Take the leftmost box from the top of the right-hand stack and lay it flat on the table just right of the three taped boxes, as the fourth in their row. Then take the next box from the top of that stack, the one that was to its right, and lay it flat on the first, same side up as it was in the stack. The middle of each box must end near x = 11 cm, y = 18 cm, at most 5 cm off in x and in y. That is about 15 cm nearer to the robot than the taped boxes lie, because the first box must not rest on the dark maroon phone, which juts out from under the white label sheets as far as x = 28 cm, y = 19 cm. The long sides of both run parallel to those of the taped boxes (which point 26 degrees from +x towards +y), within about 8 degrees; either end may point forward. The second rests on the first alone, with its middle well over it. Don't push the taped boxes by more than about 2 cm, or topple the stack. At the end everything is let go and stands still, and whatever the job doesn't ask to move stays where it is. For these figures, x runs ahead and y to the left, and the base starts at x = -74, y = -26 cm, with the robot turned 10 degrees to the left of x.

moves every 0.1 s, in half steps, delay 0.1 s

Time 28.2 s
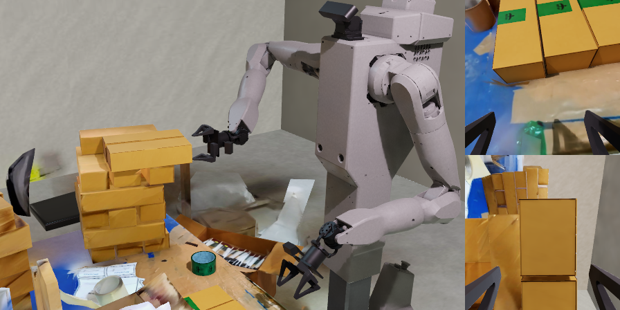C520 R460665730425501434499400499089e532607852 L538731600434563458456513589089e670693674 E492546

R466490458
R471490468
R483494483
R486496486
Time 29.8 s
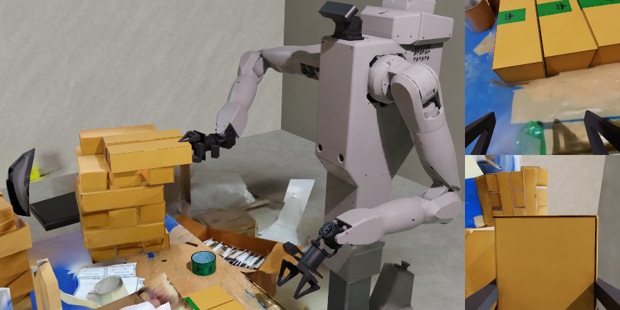C520 R449663720425499433501400500063e524613846 L538731600434563458456513589089e670693673 E492546

R501500498501500498460
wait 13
R501484498
R502470494
R507458481
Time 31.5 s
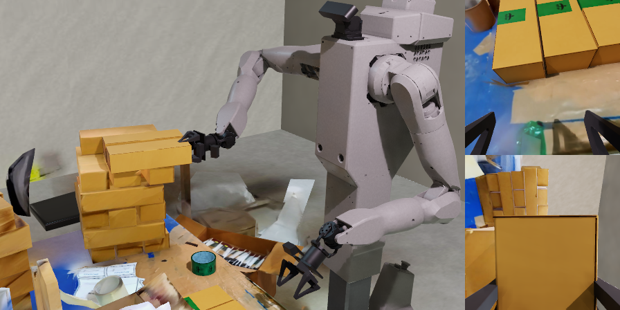C520 R449662719425501434500400499063e524613846 L538731600434563458456513589089e670693673 E492546

R513450469
R529458432
R542468398495498507490
R554476371494494506490
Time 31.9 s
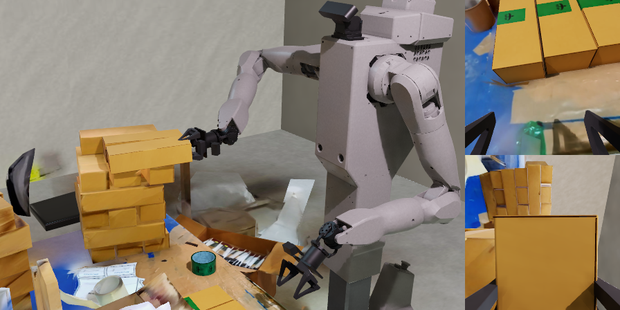C520 R453660709422505437497400496063e519617840 L537731600434563459457513589089e670693673 E492546

R561476362492492504490
R560484379494494504490e458568426
R556490395493496508490e470570428
R560502419491494514490
